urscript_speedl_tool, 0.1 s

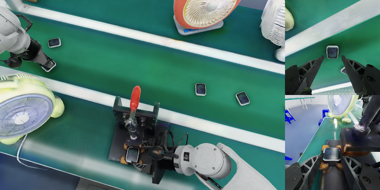R -27 785 120, -80 58 15, 19 0 98, 46. L -359 787 464, 14 98 17, -78 1 63, 57. Camera 823, 0 92 39, 100 0 0

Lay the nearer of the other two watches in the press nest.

speedl(in_tool([0.014, 0.000, -0.030, 0.00, 0.00, 0.00]), a=5) # right
rq_move(145) # right
speedl(in_tool([0.005, -0.007, 0.040, 0.00, 0.01, -0.03]), a=5) # left
rq_move(74) # left
